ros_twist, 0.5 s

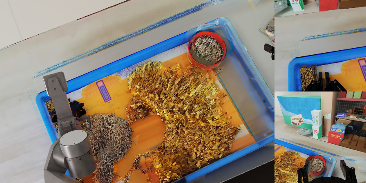R 364 -437 255, 88 38 -27, 39 -92 -2, 70. L 512 59 56, 70 -12 -70, -17 -99 0, 6. Camera 119 48 1091, 31 -16 -94, -45 -89 0

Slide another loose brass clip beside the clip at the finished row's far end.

right_twist: {linear: {x: 0.000, y: 0.000, z: 0.000}, angular: {x: 0.00, y: 0.00, z: 0.00}}
right_gripper: {position: 0.070}
left_twist: {linear: {x: -0.001, y: 0.001, z: -0.001}, angular: {x: 0.00, y: 0.01, z: 0.00}}
left_gripper: {position: 0.018}
